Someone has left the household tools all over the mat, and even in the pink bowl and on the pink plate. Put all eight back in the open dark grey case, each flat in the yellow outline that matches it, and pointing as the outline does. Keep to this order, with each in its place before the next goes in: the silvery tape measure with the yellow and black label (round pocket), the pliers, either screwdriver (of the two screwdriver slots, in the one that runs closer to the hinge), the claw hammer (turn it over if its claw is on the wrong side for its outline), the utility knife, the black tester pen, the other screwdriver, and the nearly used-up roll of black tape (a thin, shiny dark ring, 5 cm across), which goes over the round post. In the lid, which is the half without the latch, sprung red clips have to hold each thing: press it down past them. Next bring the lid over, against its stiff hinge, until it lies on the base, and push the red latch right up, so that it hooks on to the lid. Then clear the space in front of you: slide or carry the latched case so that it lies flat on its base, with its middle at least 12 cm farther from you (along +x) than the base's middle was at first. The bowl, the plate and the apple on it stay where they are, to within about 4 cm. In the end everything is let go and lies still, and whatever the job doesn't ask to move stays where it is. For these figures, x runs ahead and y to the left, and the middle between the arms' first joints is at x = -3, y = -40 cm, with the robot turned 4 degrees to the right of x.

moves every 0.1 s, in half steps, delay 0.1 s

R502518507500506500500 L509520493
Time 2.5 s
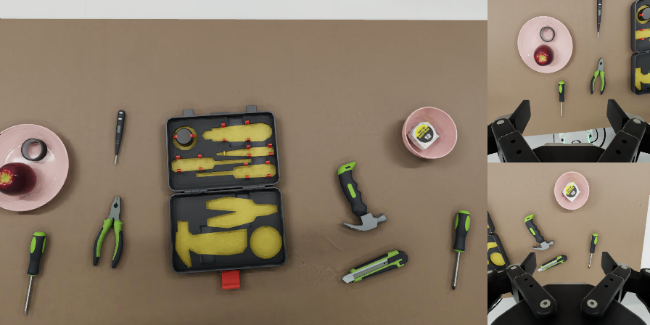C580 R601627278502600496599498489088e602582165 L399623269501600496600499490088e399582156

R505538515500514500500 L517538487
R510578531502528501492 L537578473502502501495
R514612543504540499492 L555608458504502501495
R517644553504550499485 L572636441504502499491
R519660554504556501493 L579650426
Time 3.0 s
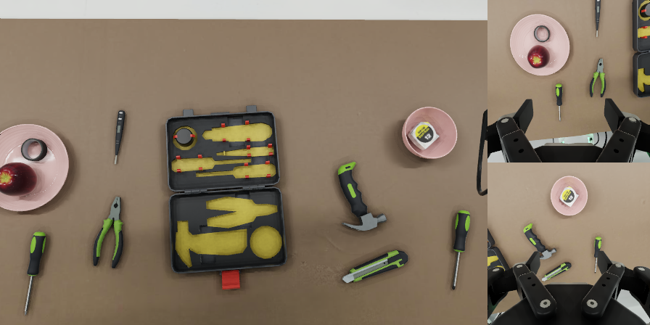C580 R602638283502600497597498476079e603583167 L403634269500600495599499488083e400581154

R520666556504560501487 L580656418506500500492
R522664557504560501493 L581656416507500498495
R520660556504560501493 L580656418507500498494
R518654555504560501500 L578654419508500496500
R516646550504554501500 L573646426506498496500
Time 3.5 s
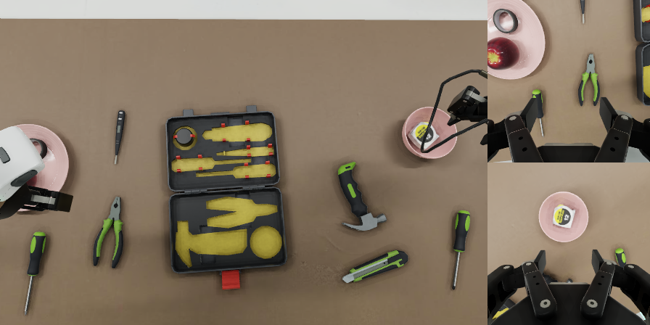C580 R606672296501600498580498440065e604587178 L419668257499600497599501485072e403580143

R515638548503548503500 L567640432505498498500
R508610531503534503500 L553634447505498498500
R502586518503520503500 L543632458505498498500
R498558506503512503500 L526612473503496497500
R496540501503508503500 L518596485501496496500
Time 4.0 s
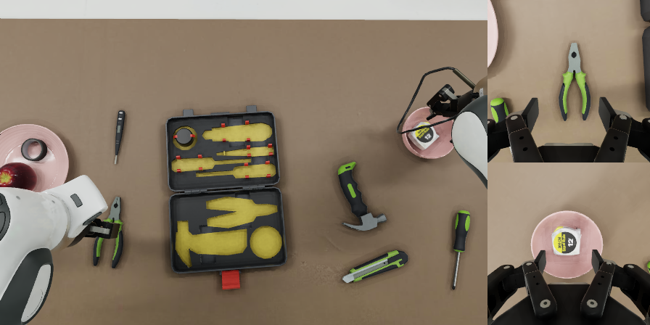C580 R609694302501600498567498426065e605593187 L427692248498600499599502483072e404580141

R494520498503506503500 L514572496501496496500
R494508498504504501500 L515556501501496496500
R494502498504504501500 L514534503
R494500498503504503500 L514518503
R495500496503504503500 L512506502
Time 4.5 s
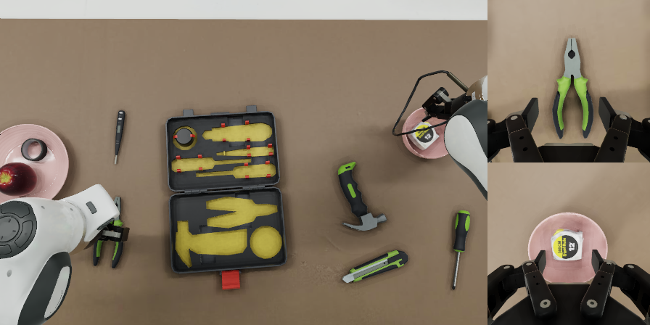C580 R609697302501600499567498425065e605594189 L427704247499600499599501484072e404580146

R495500496 L513502500
R495500496 L513500500
R498498495 L513500500
R498494495 L511500500
R499492496 L507502498
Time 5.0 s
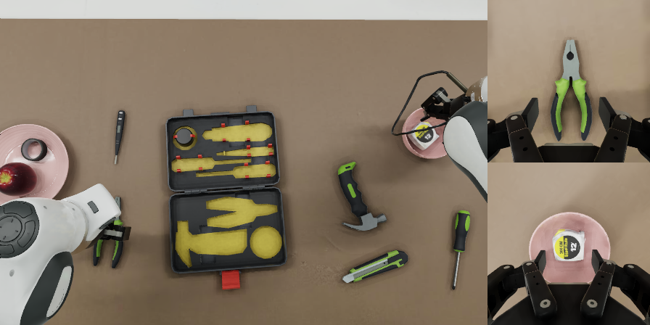C580 R608698302500600500565500424065e605594188 L428704247499600499599501485072e404581147

R499492496 L505502498
R499494496
R499498496
hold
hold
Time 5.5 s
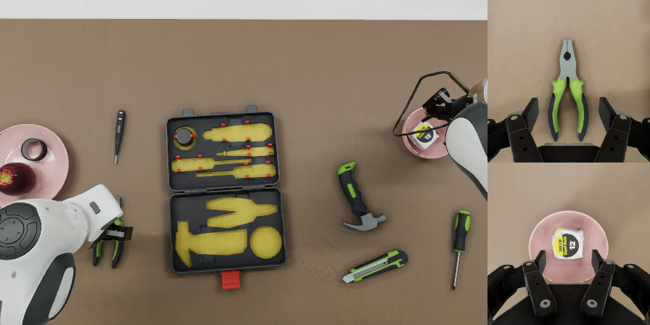C580 R608697301499600500565500424065e605593188 L429705247500600499599500485072e404581146

hold
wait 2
R499516504501502498500
R500532506
R500552506
R502568507
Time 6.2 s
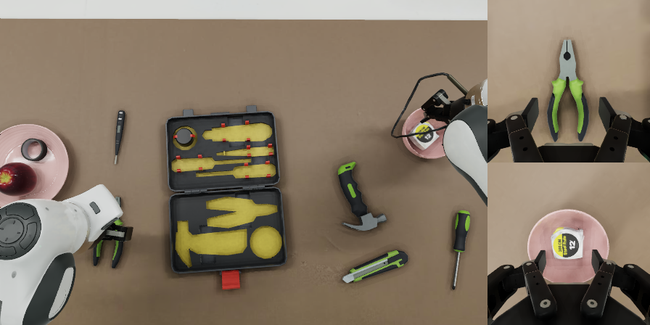C580 R608699301500600501565501424065e605593188 L429705247500600499599500485072e404581146

R501566509
R502558511
R502546511
R502538511
R502526511
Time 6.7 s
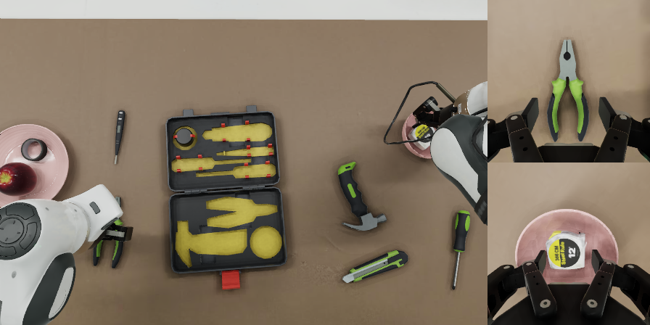C580 R608708301499600500564501424065e605595190 L429705247500600499599500485072e404581146

R502518511
R502514511
R502512511
R502512511
R502510511
R502508511
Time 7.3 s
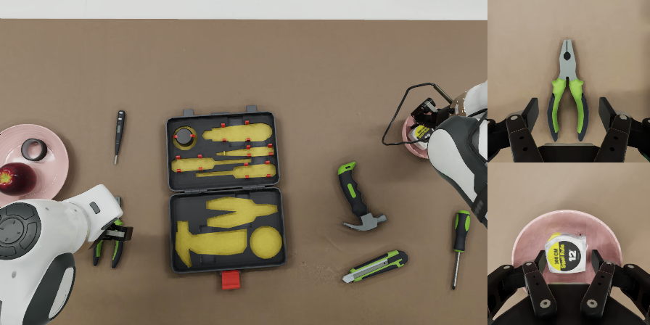C580 R608710301499600500564501423065e605595191 L429705247500600499599500485072e404581146

R502504511
R503500510
R502498505
R504498501
R503498499
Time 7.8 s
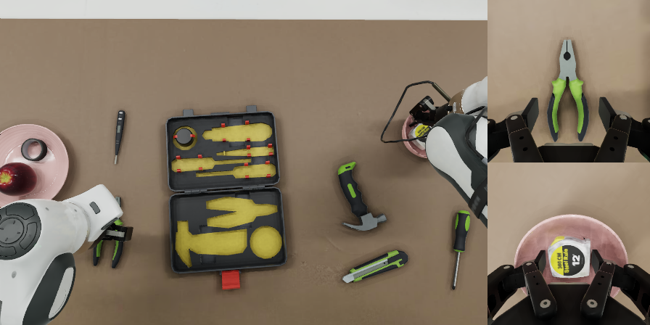C580 R608711302499600501564501423065e605597192 L429705247500600499599500485072e404581146

R501498496
R501498496
R501500496
R499500496
R499498496
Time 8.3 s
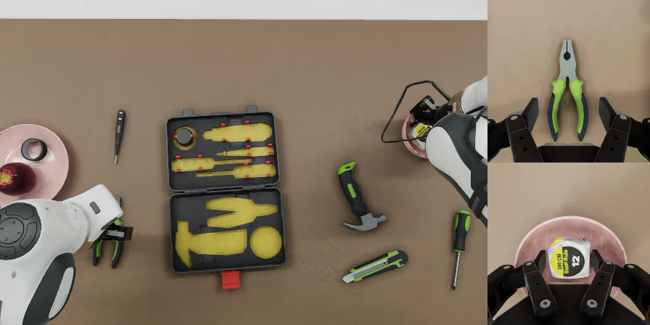C580 R608711302500600501564500424065e605597193 L429705247500600499599500485072e404581146

hold
hold
hold
hold
R500498500500502500460
R500498500500502500460
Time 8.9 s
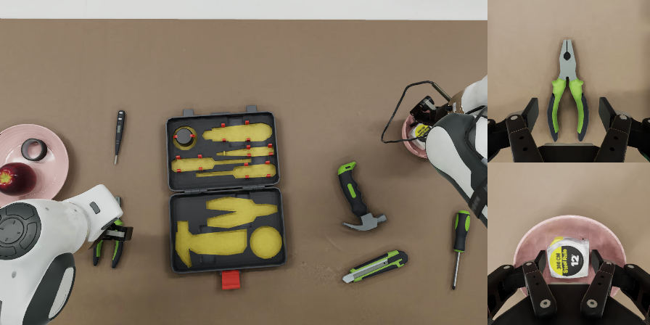C580 R608711302500600500564500423064e605597193 L429705247500600499599500485072e404581146

R500498500500500500460
R500500500500500500460
R500500500500500500460
R500500500500500500460
hold
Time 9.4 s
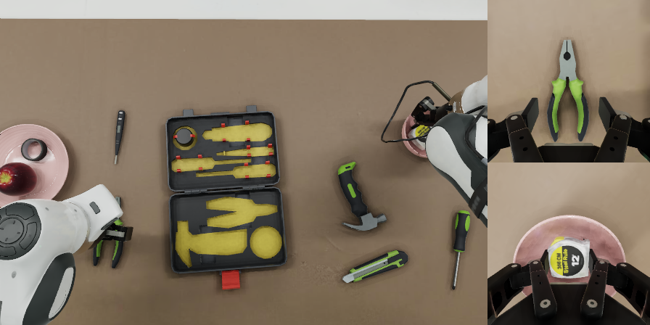C580 R608711302500600500564500423054e605596192 L429705247500600500599500485072e404581146

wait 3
R500480500
R501460498
R497424497
R494392494
R467392473
R440406455
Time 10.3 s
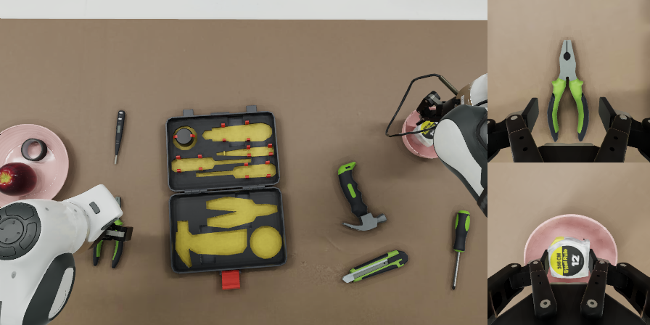C580 R607700302501600499564499423054e604594189 L429705247500600500599500485072e404581146

R399442426
R371472403
R354494384
R353500376
R357498377
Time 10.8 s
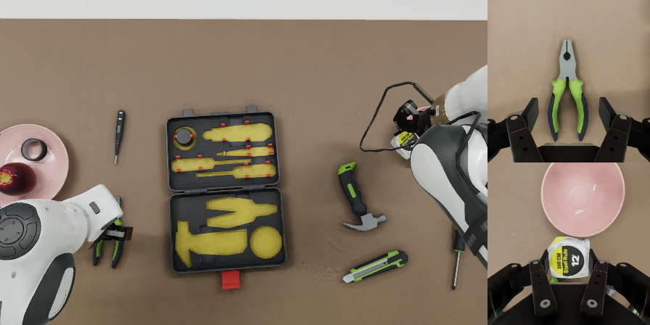C580 R583693289500600498564498423054e599588179 L429705247500600500599500485072e404581146

R362496381506502500490
R366494382506502502490
R365494384506502502490
R364496386506502502490
R361496389505502504490
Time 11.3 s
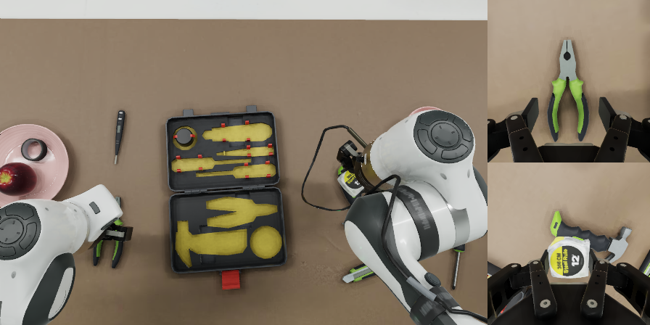C580 R555693269502600498564497423054e594583167 L429705247500600500599500485072e404581146

R361496391507502505490
R360496393505502504490
R364496394504502506490
R367498397504502506490
R387512413504502506490
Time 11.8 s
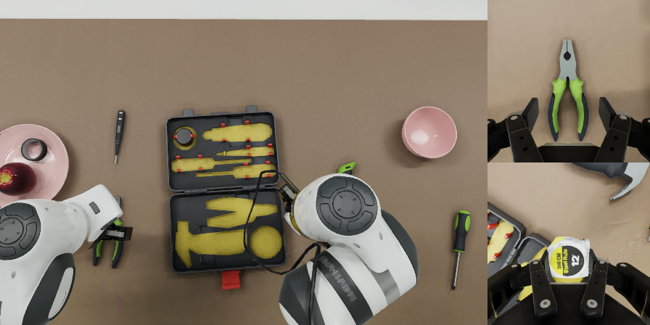C580 R526693250503600499564497423054e590582161 L429705247500600499599500485072e404581146

R405528426504504508490
R444544455502504507490
R474558478502502505490
R493558495
R499552504
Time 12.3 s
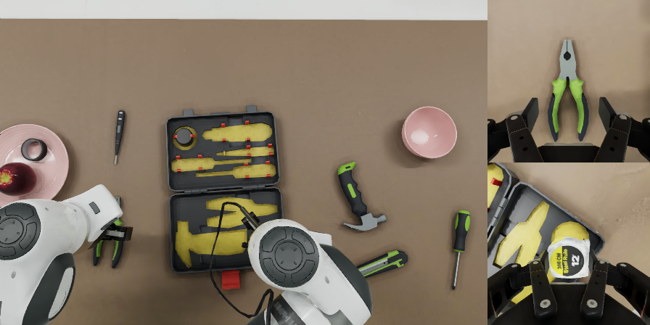C580 R514698240501600500563499422054e588582160 L429705247500600499599500485072e404581146

R499542504
R500536506
R501532504
R501532504
R501524504
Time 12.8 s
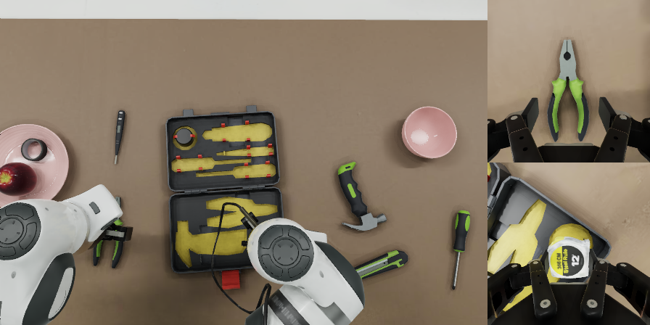C580 R514705240501600499563499422054e586583163 L429705247500600499599500485072e404581146

R501516504
R501510504
R501506504
R501506504
R501506503
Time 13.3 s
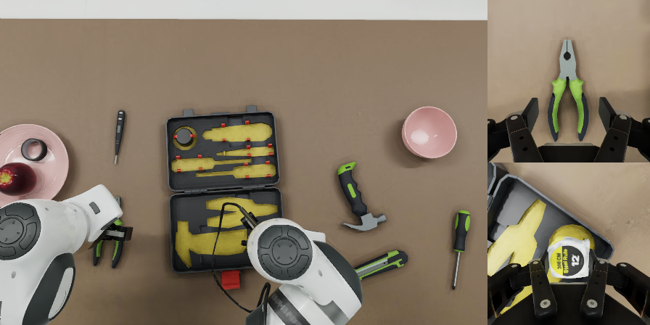C580 R514707240501600500563499422054e586584164 L429705247500600499599500485072e404581146

R504504501
R504502501
hold
hold
hold
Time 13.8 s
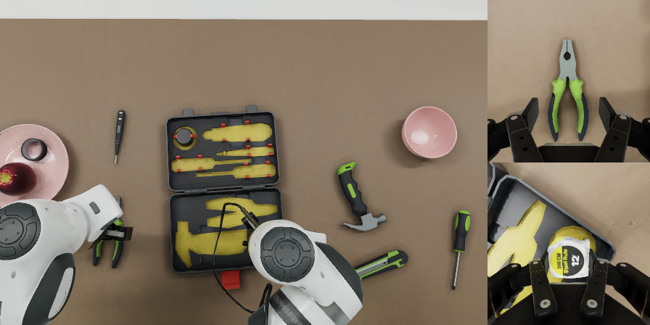C580 R514708241500600501563501422054e586584164 L429705247500600500599500485072e404581146

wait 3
R499500497
R499504497
R499508497
R499512496
R499516497
R497520497
R496520499
R496522499
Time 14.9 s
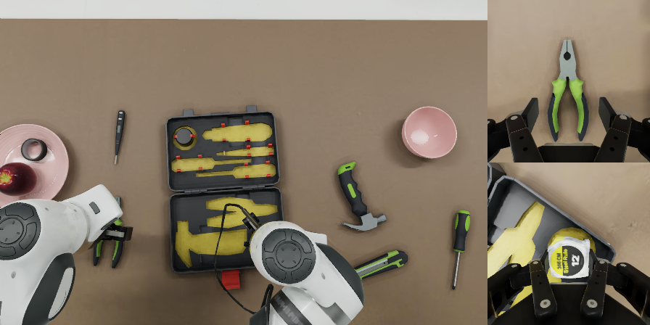C580 R515709240500600501563501422054e586584165 L429705247500600500599500485072e404581146

R494522500
R494522500
R494518500
R494514500
R494512500
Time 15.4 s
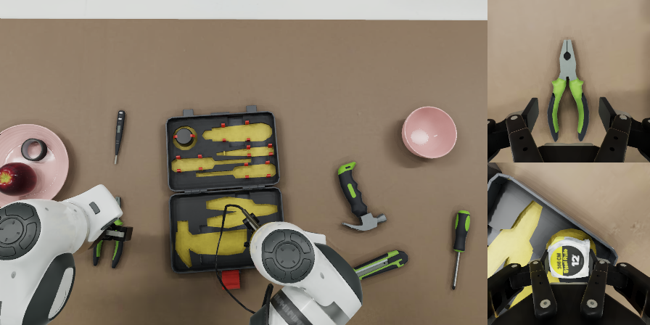C580 R515711240500600501563501422054e586584166 L429705247500600500599500485072e404581146

R496510501
R496508501
R496506501
R496502501
R496502501
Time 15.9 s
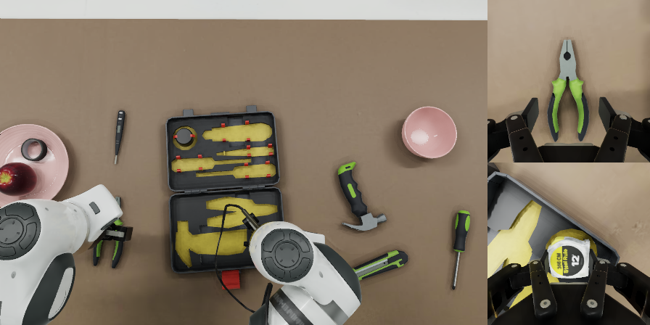C580 R515712240500600501563501422054e585585167 L429705247500600500599500485072e404581146

R496502501
R496502501
R496502501
R496502501
R497502501
R497502501
R497502501
R497502501
R497500501497500501514 L500518500
R497498501498500499508 L499536502
R498498499498500499508 L499548502
L501554509
R503478499 L504554512
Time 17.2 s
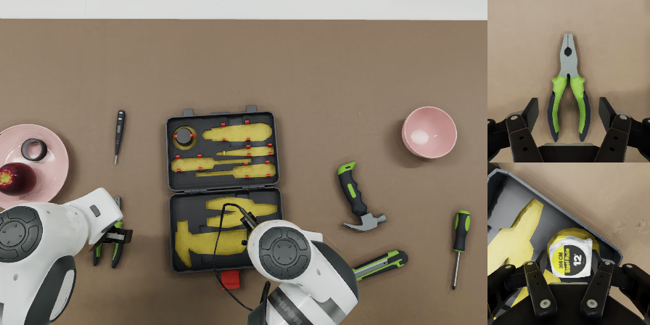C580 R513713241500600500563501422062e585585167 L428708245500600499599500485072e404581147

R507460498 L505550517
R508430496 L505540517
R508402496 L504528518
R550400497502494501500 L502520518
R596408494501486503500 L502516518
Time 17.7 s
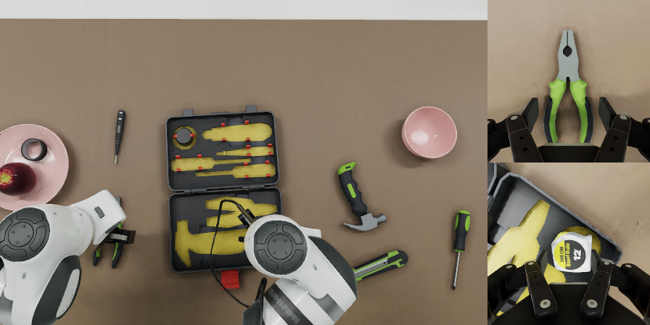C580 R513708242501600500563500422062e586585166 L428712245500600499599499485072e404581150

R648432489499478502500 L502514518
R687452488499474502500 L502514518
R705466484499472502494 L501514515
R706472476499470502494 L500512513
R699472471499468504493 L500506511
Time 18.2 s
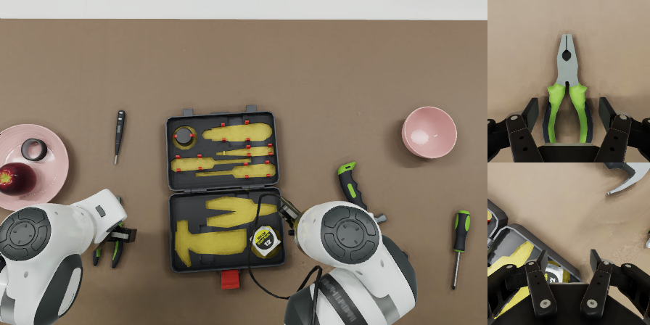C580 R541699247502600500574499433056e593581155 L429714246501600499599499485072e404581152

R691472470501468504500 L499500508
R687472469500468506500 L498496506
R685472470500470506500 L497496501
R682472472500468506500 L498496499
R680474471501468504500 L497498497
